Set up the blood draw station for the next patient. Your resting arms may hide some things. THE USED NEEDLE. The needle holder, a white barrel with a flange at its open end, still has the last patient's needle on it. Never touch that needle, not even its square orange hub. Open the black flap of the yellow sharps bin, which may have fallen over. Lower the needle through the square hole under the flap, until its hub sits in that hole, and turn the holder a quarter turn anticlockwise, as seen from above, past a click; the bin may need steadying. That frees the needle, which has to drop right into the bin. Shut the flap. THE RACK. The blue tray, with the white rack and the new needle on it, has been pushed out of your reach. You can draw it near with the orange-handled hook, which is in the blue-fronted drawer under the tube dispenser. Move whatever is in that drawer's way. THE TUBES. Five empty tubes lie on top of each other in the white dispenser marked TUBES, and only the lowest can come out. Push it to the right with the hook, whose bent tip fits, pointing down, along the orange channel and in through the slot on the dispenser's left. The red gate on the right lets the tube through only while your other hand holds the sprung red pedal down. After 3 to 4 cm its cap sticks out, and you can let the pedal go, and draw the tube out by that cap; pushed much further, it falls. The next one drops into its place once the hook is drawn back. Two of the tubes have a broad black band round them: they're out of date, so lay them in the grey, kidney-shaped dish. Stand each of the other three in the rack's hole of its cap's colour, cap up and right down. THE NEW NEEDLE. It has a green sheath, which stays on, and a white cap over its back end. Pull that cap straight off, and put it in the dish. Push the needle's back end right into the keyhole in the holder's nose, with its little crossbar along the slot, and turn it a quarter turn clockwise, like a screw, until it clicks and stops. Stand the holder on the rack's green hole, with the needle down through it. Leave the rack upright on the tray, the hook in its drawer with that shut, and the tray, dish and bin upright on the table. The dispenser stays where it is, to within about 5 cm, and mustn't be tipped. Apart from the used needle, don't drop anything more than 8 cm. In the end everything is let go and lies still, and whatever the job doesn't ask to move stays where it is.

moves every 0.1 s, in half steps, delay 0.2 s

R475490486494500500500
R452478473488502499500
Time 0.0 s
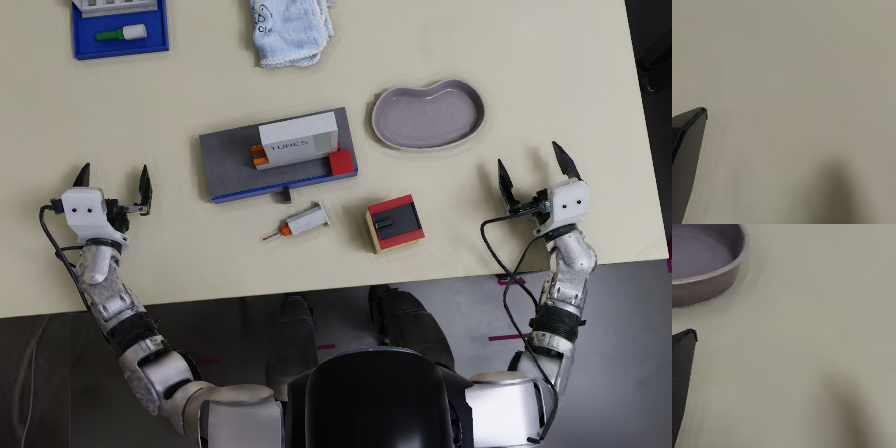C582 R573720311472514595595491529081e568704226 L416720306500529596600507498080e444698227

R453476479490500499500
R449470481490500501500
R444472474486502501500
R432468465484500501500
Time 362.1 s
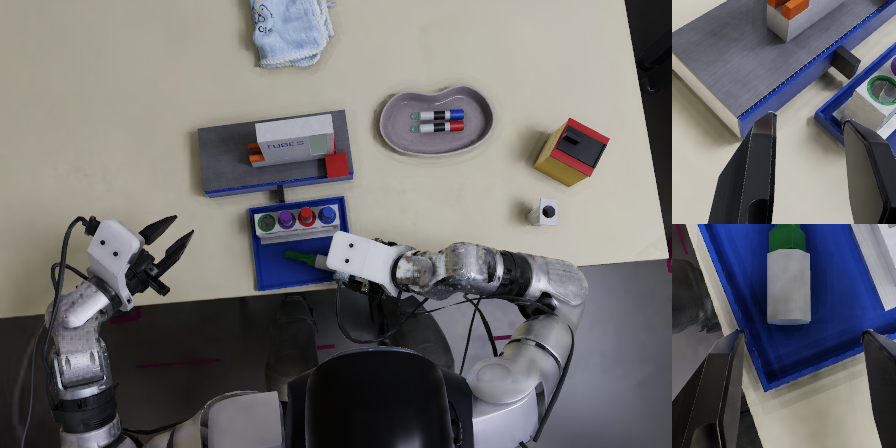C582 R503719267439577516526500597044e569688256 L450694279557548567577499436026e433679205

R500502496
R500502496
R500502496
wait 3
R494508498498500500484
R490514499498500500484
R484522505500500500492
R481526509
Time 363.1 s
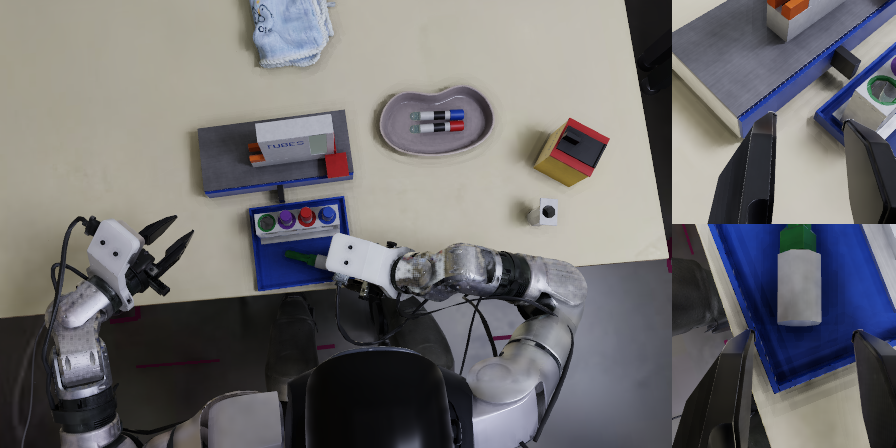C582 R502720267438577515525501597029e568689256 L450694279557548567577499436026e433679205

R488518507
R490518505
R488518503
R486518505
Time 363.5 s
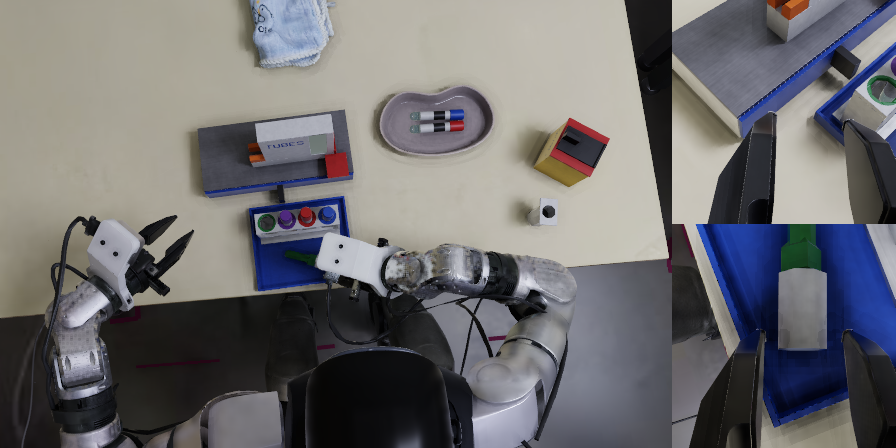C582 R499724267438577515525501597029e566690256 L450694279557548567577499436026e433679205

R492512505
R494510504
R492510503
R490512503500498500500
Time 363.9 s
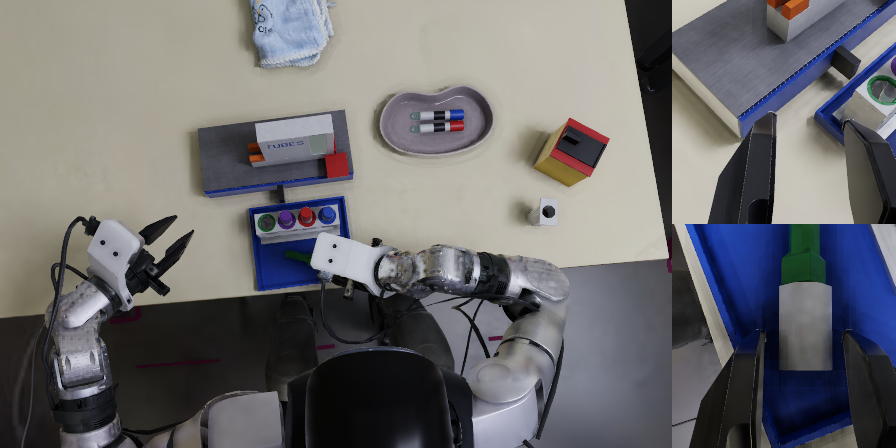C582 R497726268439578515525501597029e564691256 L450694279557548567577499436026e433679205

R490514503
R494512502
R498510498
R500508496
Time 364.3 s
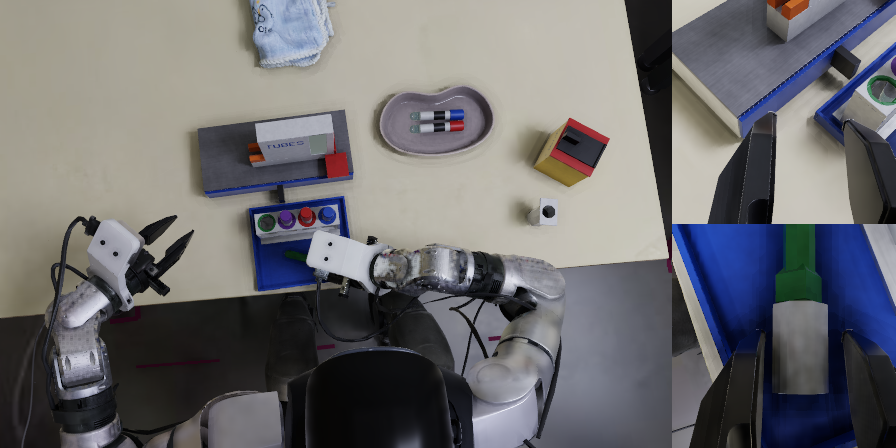C582 R495727269438577516525501597029e563692256 L450694279557548567577499436026e433679205

R500506496
R502506496
R502506496
R502506496
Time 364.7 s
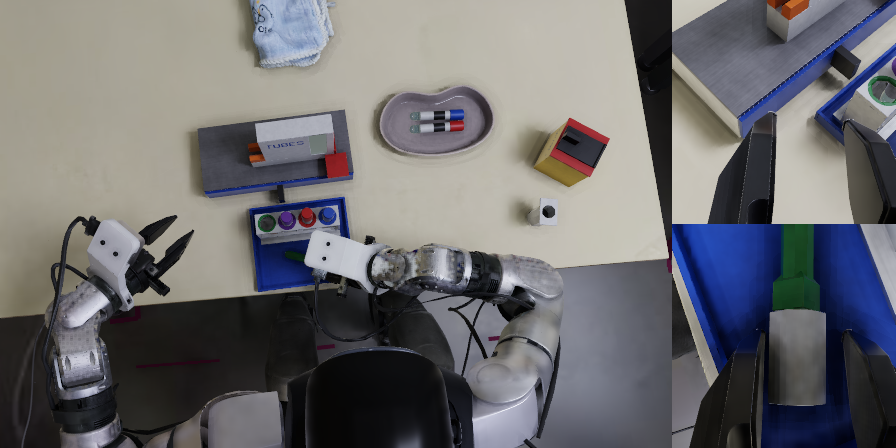C582 R495728269438577516525501597029e563692256 L450694279557548567577499436026e433679205

R502506496
R502506496
R504506496
R504506496498498498472 L518496503494506494509
R504504496498498498472 L534494504489512489509
R504506496498500496481 L554492506481518481505
R504506496498500496481 L562492506475520476500
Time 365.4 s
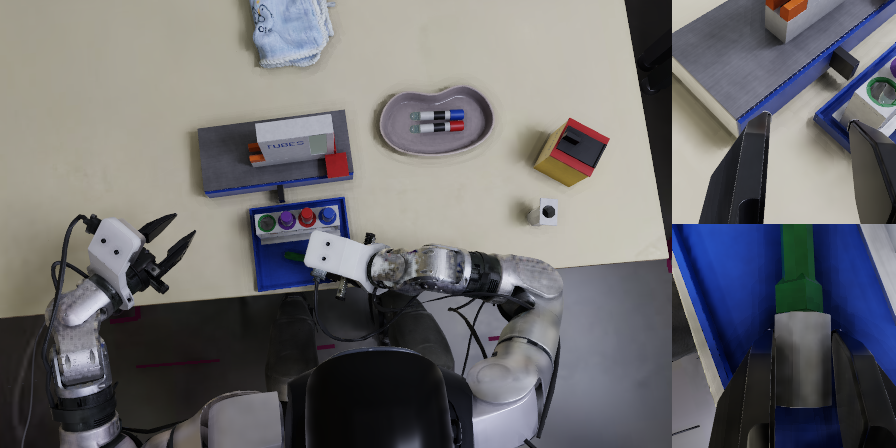C582 R495728269437576515524501597020e563692256 L452693280559548564575496434034e432678208

R506506498498500496481 L568492506474522474500
R506506496 L568494504472522474500
R506488498 L568494502470522474500
R506472498 L566494502470522474500
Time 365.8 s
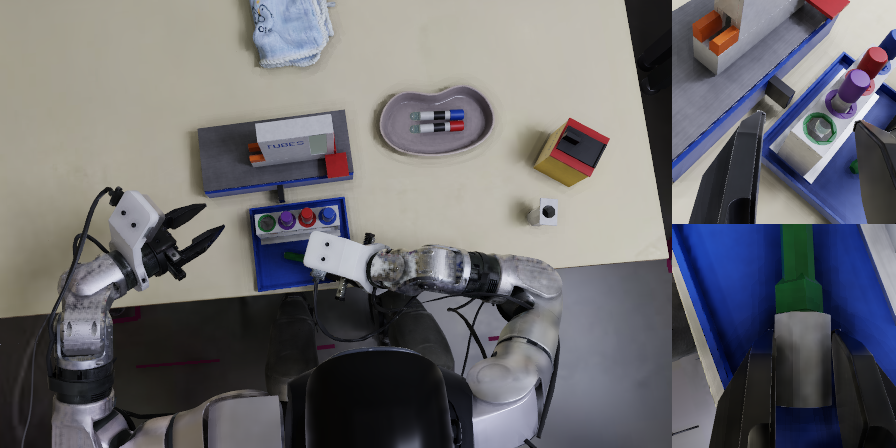C582 R495728269437576516524500597020e563692257 L463690282573547549564479426035e430675216

R506446500502496502490 L566496502468522474500
R500426504507494509490 L564498502468522474500
R505416510513488513490 L562500502468522476500
R509414515515484515490 L560502500467522478500
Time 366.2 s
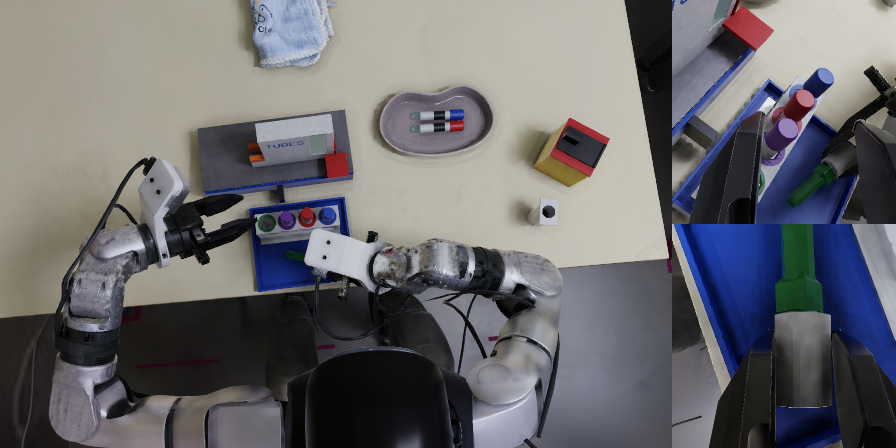C582 R496721269438577515523500597020e563689258 L475687284585541532549460422035e430674226

R507436514513488513490 L542502499475516484500
R503434514515486517490 L542500499477514484500
R507426520517484521490 L548494501477516482500
R508434525519488519490 L542490503483516485500
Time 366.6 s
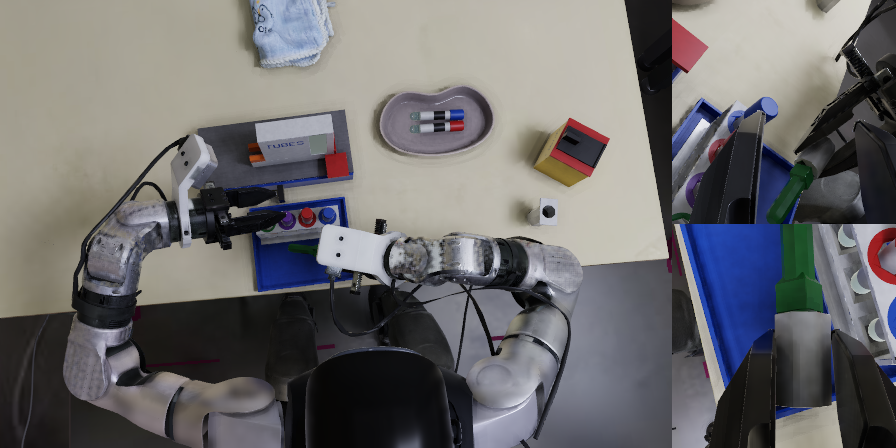C582 R498711271432572515516495599020e567684260 L483687285591536518536446424035e433675235

R512440533519486519490 L522496499488508493500
R517444541519484519490 L508500499496504498500
R521450547521488517490 L506496498
R517460543517490515490 L506494498
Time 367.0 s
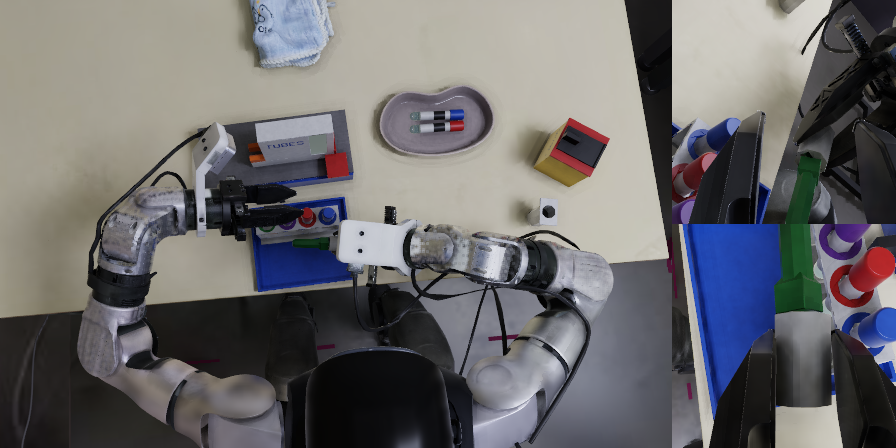C582 R500701274424564513507488599020e573678258 L488687285595531509528437428035e435677240

R517468539515492513490 L504494500
R518474537513494511490 L504494500
R516478533511496509490 L504494500
R512478527510496507490 L504494502
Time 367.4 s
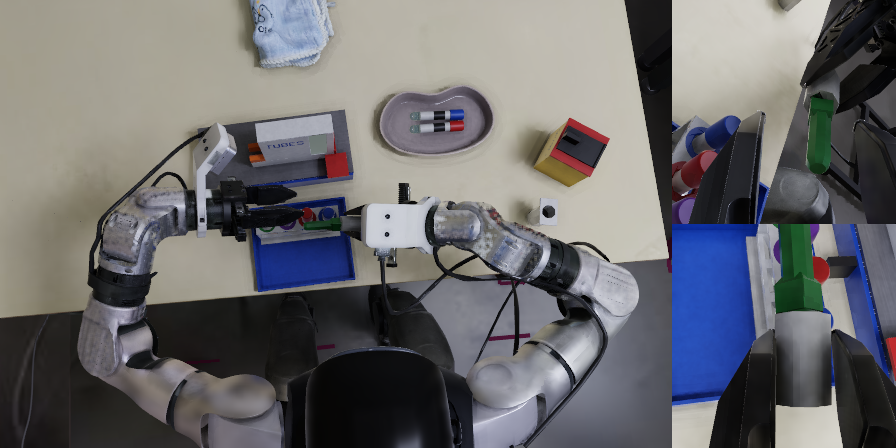C582 R504696281418556512501481598020e578675254 L488687285595531509527436428035e435677240

R510480525510498507490 L504494502
R511482523510498505490 L504494500
R511484523510500505490 L506494500
R513484523508500505490 L506492500
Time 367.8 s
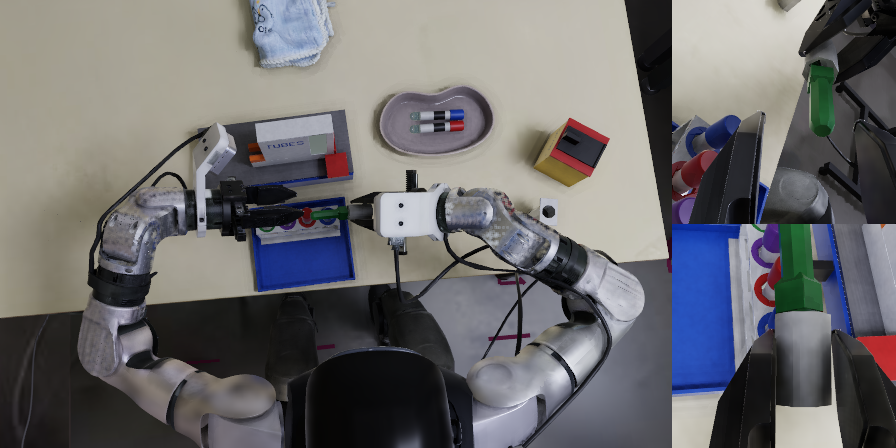C582 R506694283416553511499478598020e579675253 L488687285595531509528436428035e435677240

R511486519506500504490 L506492500
R507486514506502502490 L504492500
R503488510506502502490 L506492500
R503490510 L506492500
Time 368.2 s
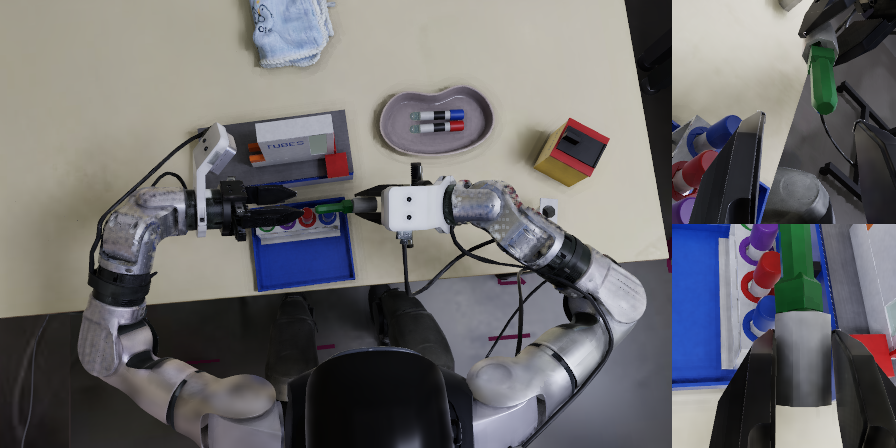C582 R507693285415552511498477597020e579675253 L488687285595531509528436428035e435677240

R503490510 L506492500
R503490510 L504492500
R503490508 L504492500
R503490508 L506492500
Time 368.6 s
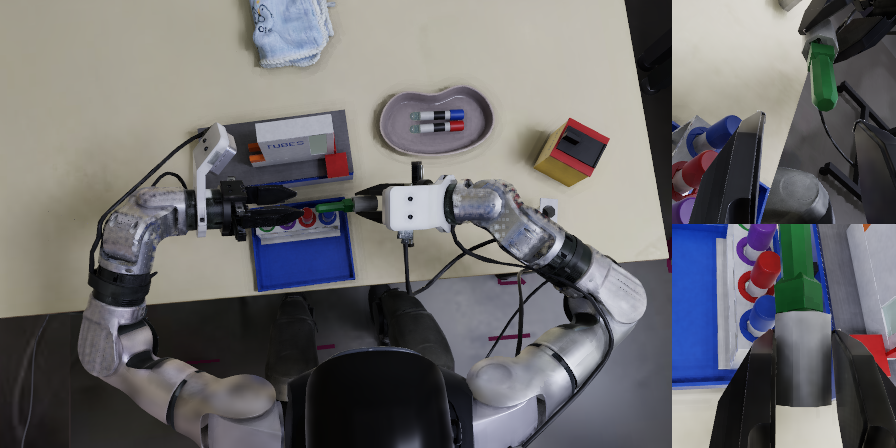C582 R507693285415552511498476597020e579675253 L488687285595531509528436428035e435677241

R503490508 L504492500
R501490508 L504492500
R501490508 L504492500
R503490508 L504492500
R503490508 L504494500
R501490508 L504494500
R501490508 L504496500
R501490508 L504496500
R501490508 L504496500
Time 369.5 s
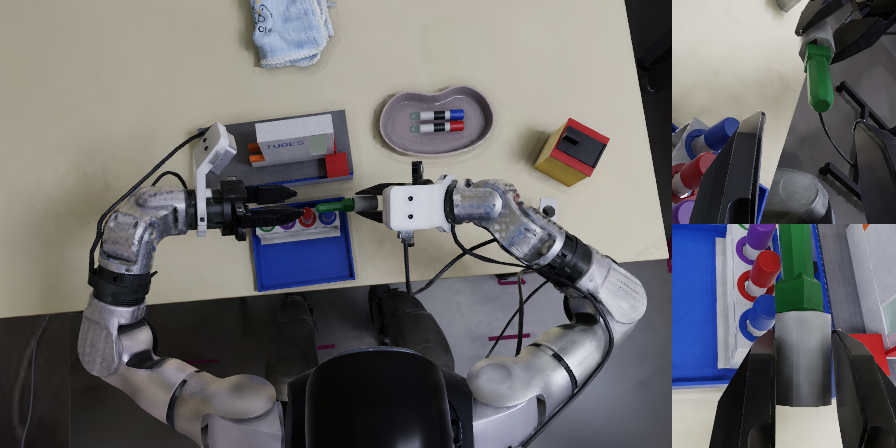C582 R507693286415552511498476597020e580675253 L488686285595531509527437428035e435677241

R501490508 L504498500
R502492506 L504498500
R502494506
R502496504
R502498502
hold
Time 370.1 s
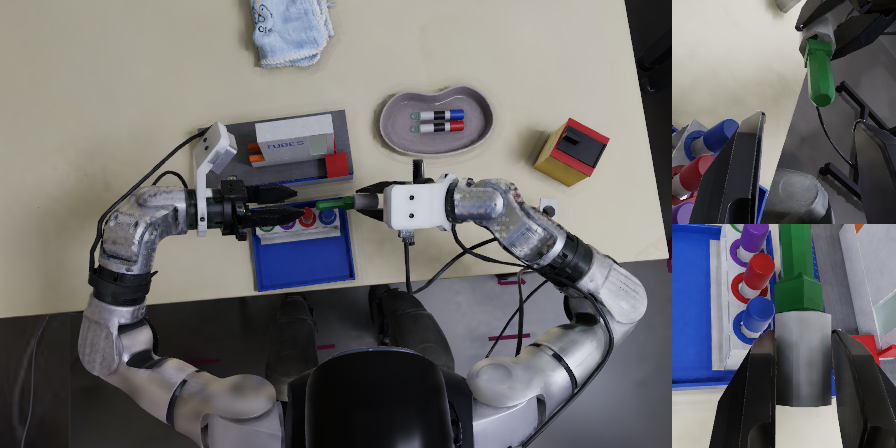C582 R507692286415551512499475597020e580674253 L489686285595531509527437427035e435677241

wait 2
L508498499506502498500
L518498497512504497500
L528502496512504497500
L530504500510500497500
L530504502
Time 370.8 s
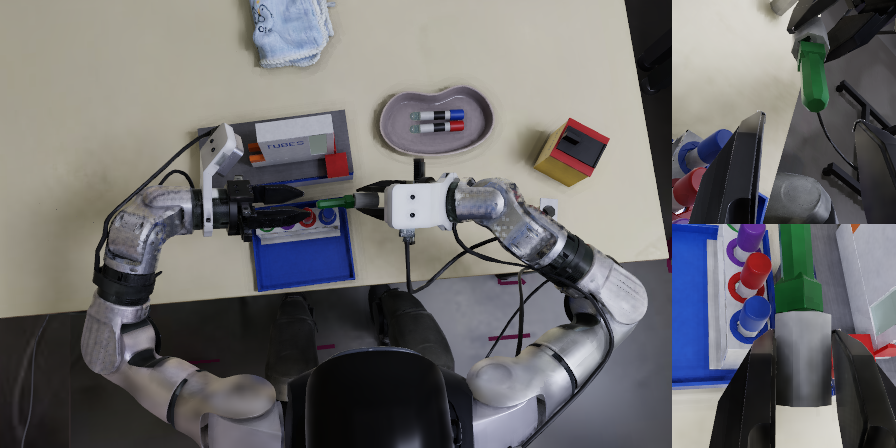C582 R508692286415551513499474597020e580674253 L491686285595529508525439424035e436678241

L526502502
L520504501
L512502501
L512502499
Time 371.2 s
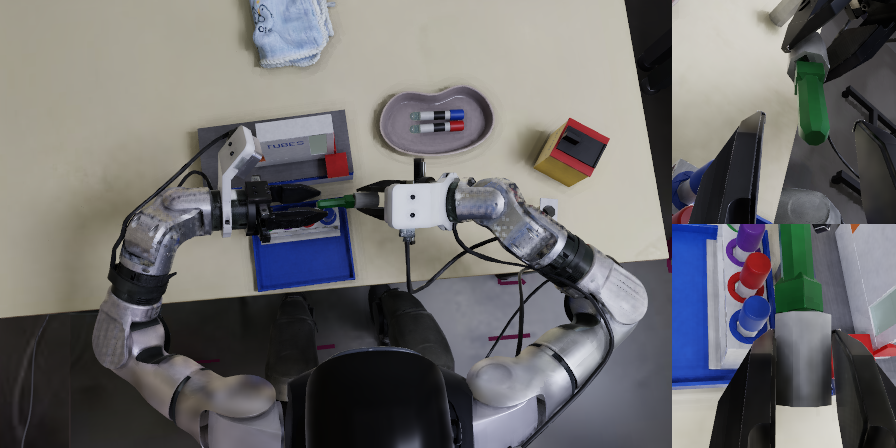C582 R508692286415551513499474597020e580674253 L497687285596528509524442422035e438681242

L514504499
L516504499
L516504499
L514504497
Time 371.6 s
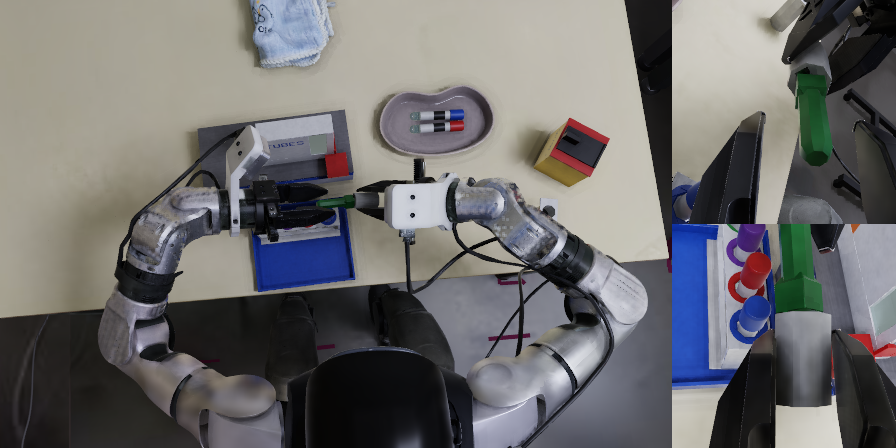C582 R508692286415551513499474597020e580674253 L499688286596528510525442422035e439682243

L508504497
L504502496
hold
hold
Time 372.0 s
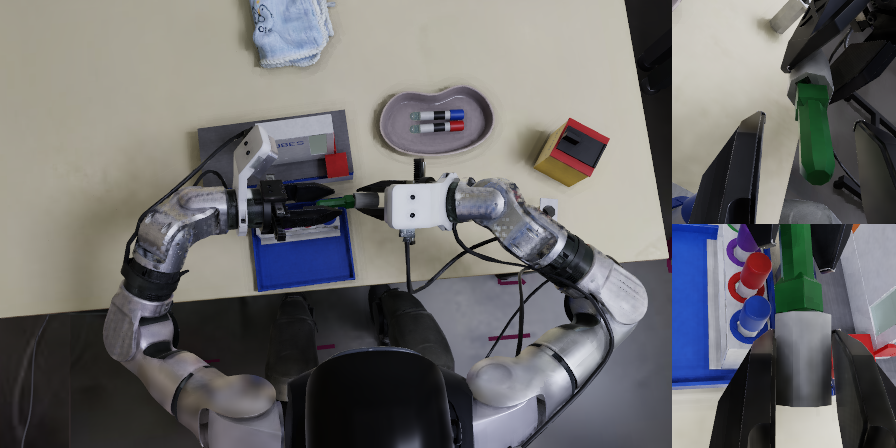C582 R508692286415551513499474597020e580674253 L500688286596528510525442422035e440683244

L500500498498502500465
L500500498498502500465
L500500498498502500481
L500500498498502500490
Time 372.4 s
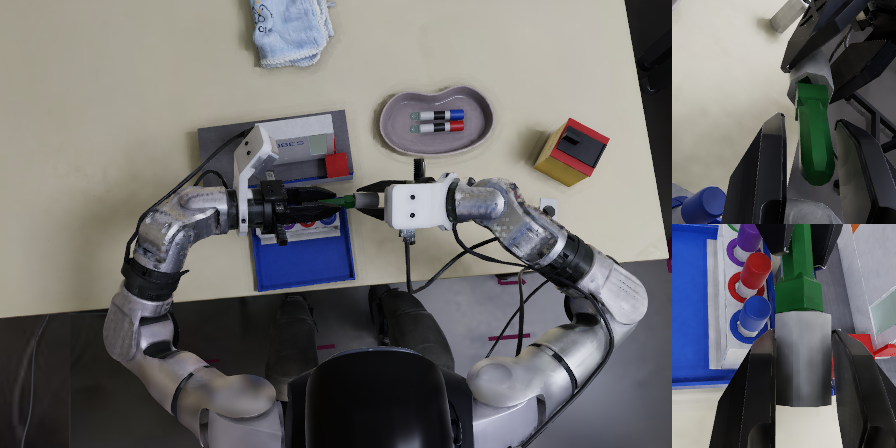C582 R507692286415551513499474597020e580674253 L501688286596528509524442422011e440683244

L500500498500502500490
L500500498500500500490
hold
hold
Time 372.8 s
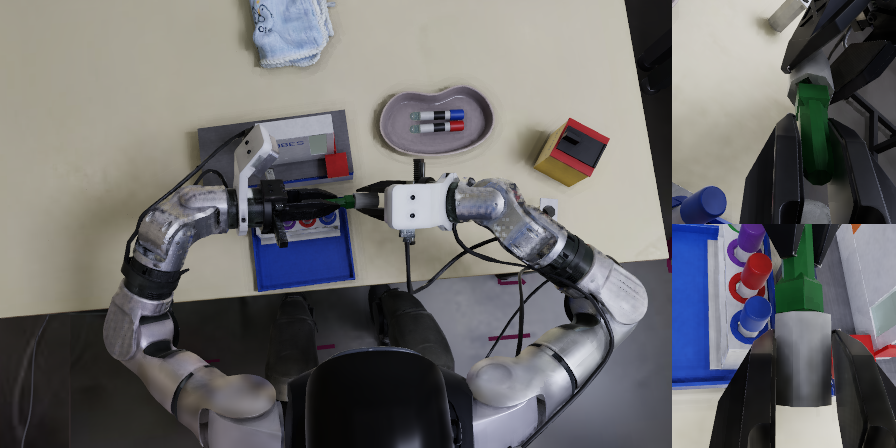C582 R507692286415551513499474597020e580674253 L501688286596528509524442422011e440683244

hold
hold
R506500502 L494498498
R510502503 L490498497
R516504503 L484496497
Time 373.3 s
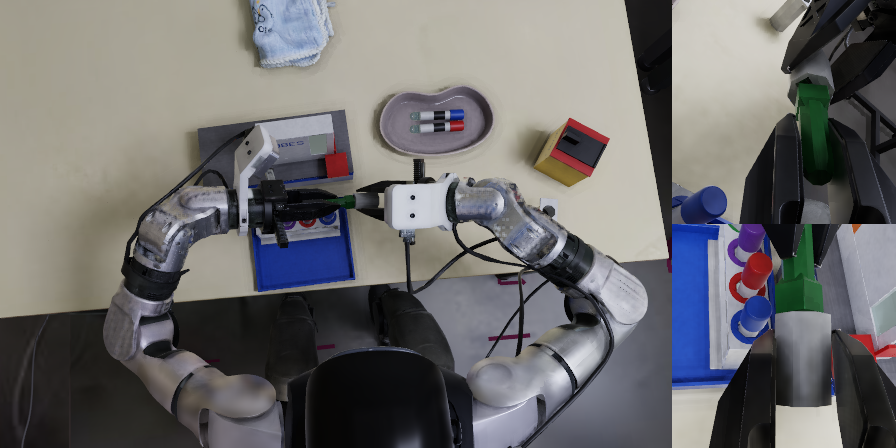C582 R508692286415551512499474597020e580674252 L501688286596528509524442422011e439683244

R522506505 L478496501
R526508508 L476496500
R520504503 L476496500
R512502503 L484500505
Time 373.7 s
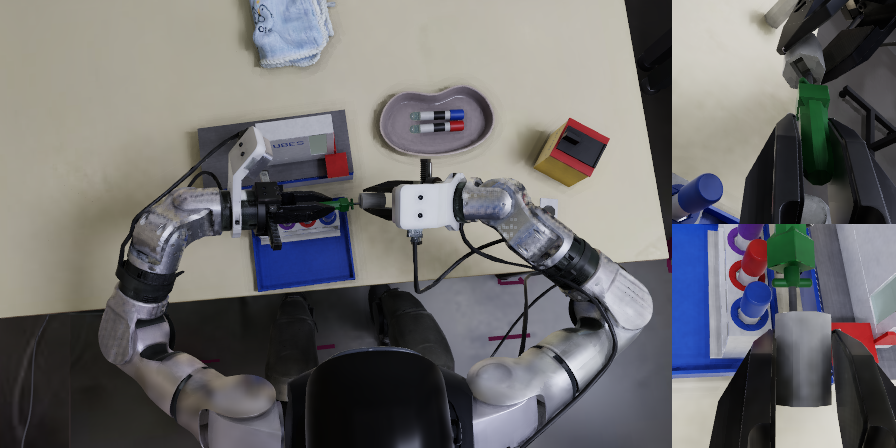C582 R510693287415551513499474597020e581674251 L498687284596527508523441422011e439682243

R510500503 L484498505
R512502503 L484498505
R512502501 L484498505
R514502501 L482498505
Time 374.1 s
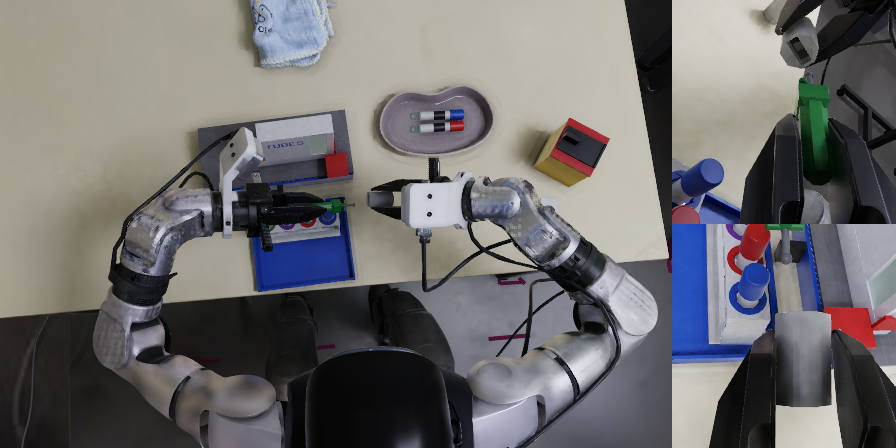C582 R513693287415551513499474597020e582674249 L496687284596527508523441423011e437681242

R514504501 L480498505
R512504503 L482498505
R508500503 L488500505
R504500500 L492500505
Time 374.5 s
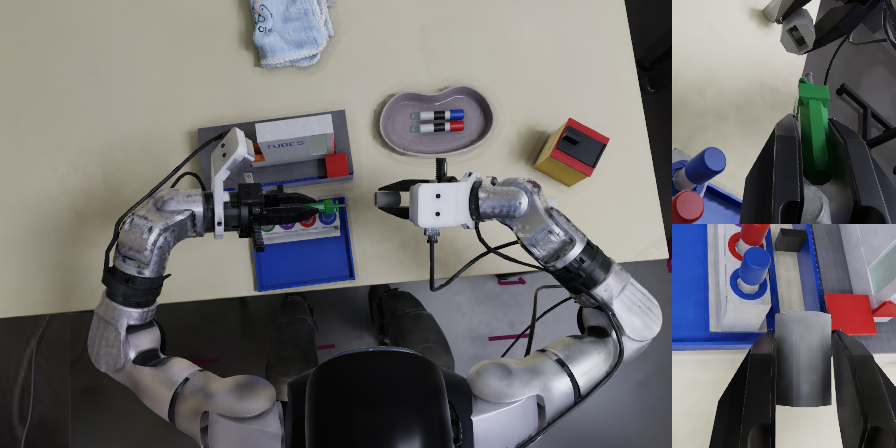C582 R515694287415551513499474597020e583674248 L494686284596527508523441423011e437680241

L494502506
L494502506
L494502506
L494502506
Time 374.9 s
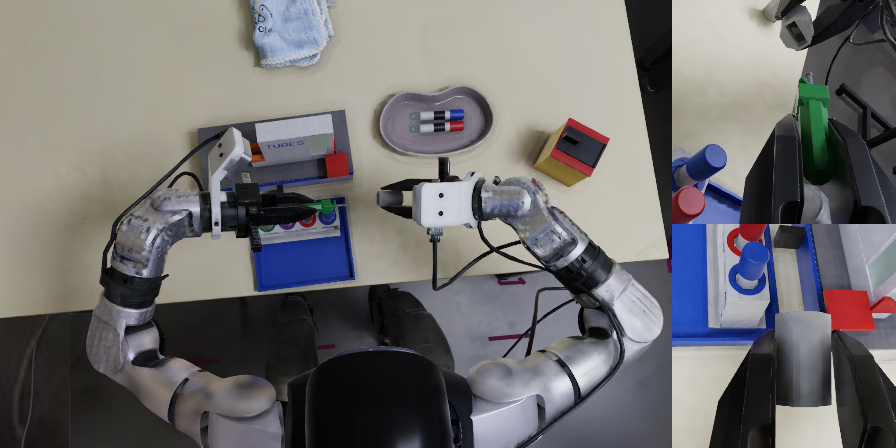C582 R516694287415551513499474597020e583674248 L493686284596527507523441422011e436680241

L494502506
L494502506
L494502506
L496500504
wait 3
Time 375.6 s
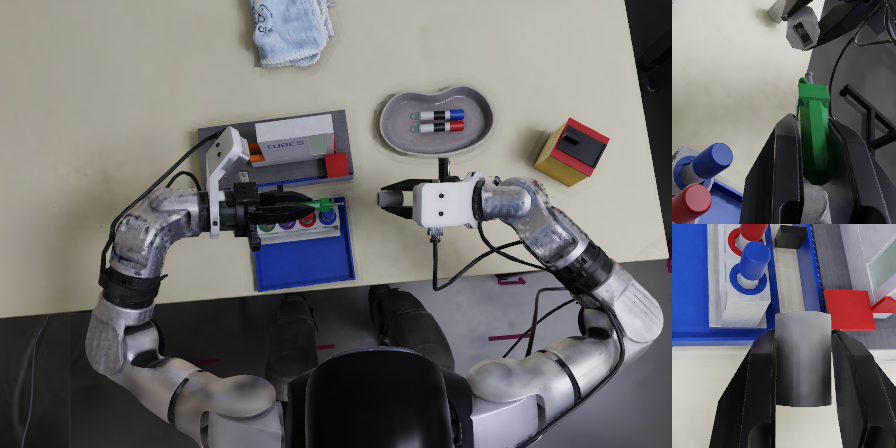C582 R516694287415551513499474597020e583674247 L492686284596528509524442422011e436680241

R513508517496510498490
R524516532492520497490
R539528547486532495490
R544534555482538495490
R548536557482542495490
R548538557480542495490
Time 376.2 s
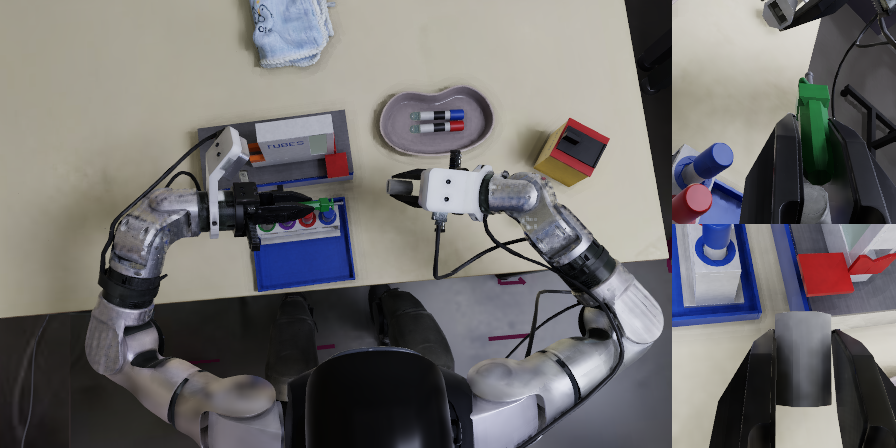C582 R522698295419554523514479597020e583674247 L492686284596528509524442422011e436680241

R546536557482540497490
R548536559480540497490
R548536559482540495490
R548536559482542495490
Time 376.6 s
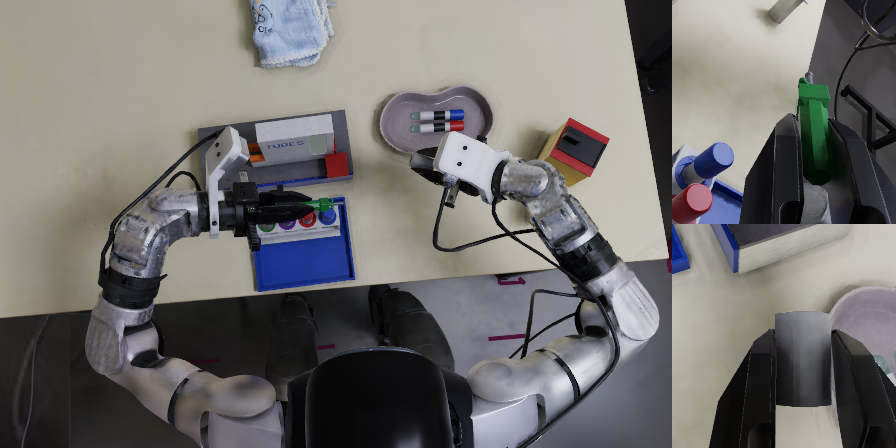C582 R530704305428559537537488592020e582675249 L492686284596528509524442422011e436680241

R548538557480542495490
R550538557480542495490
R552538558480542493490
R554540558482540493490
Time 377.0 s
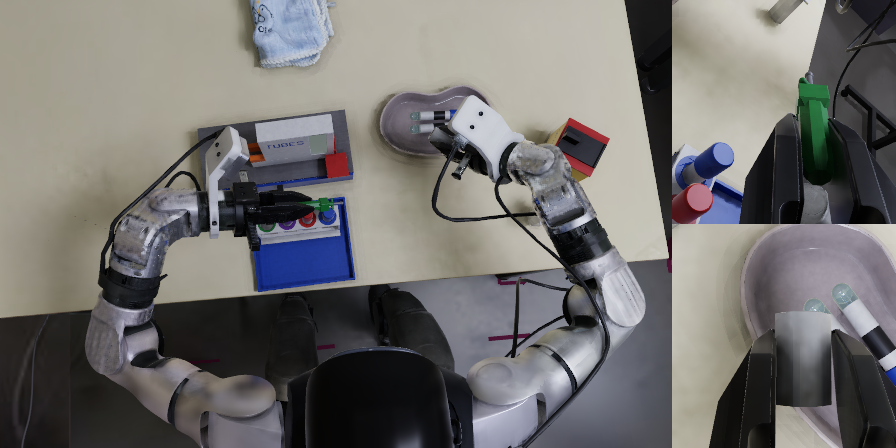C582 R539710316440565547559497581020e578676253 L492686284596528509524442422011e436680241

R553538554483538491490e462510534
R547534545485534491490
R538524535488526493490
R530520526494520494490
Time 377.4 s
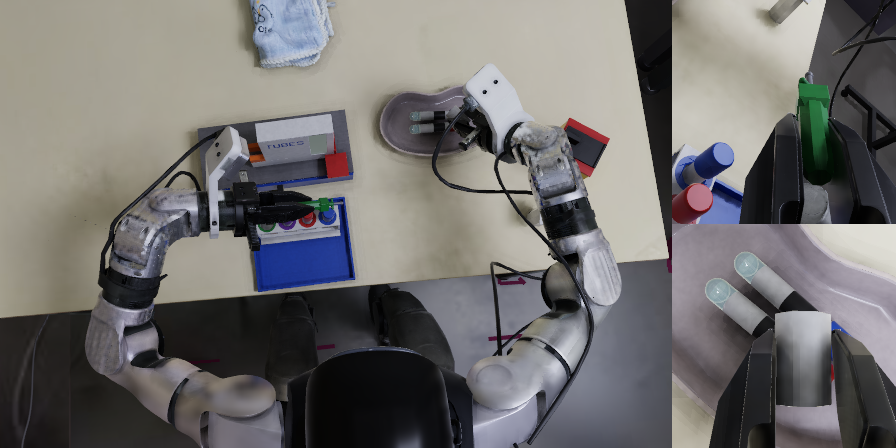C582 R546717325454572551576502565020e573677259 L492686284596528509524442422011e436680241

R519522519496512496490
R511520517498508496490
R507512514498504496490
R501512508
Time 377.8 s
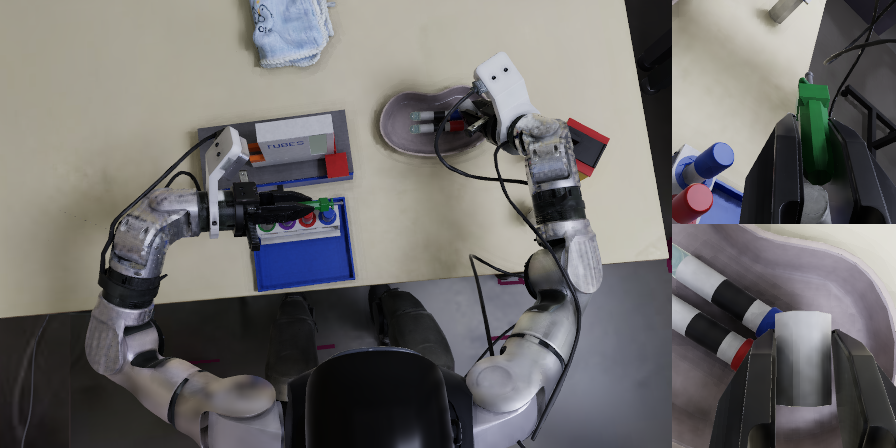C582 R551721329461575553583504556020e568678262 L492686284596528509524442422011e436680241

R498510504
R496512502
R494514502
R496518502
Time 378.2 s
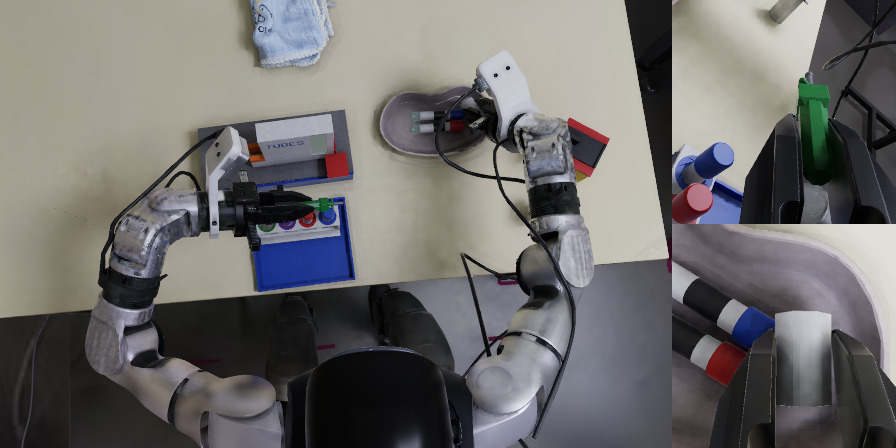C582 R552723329462575554584504555020e566678263 L492686284596528509524442422011e436680241

R496512502
R496510496
R496510494496498496490
R494510494496498496490
